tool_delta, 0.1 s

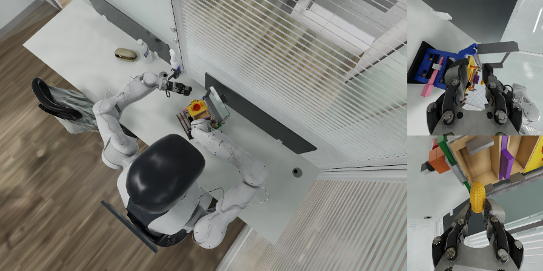R 60 1083 303, 28 89 35, -23 -29 93, 23. L -83 1100 540, 95 31 -8, 31 -95 -1, 24. Camera 1312, 1 98 22, 100 -1 0

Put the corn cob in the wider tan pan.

R508517497498496494477 L500500500500500500499
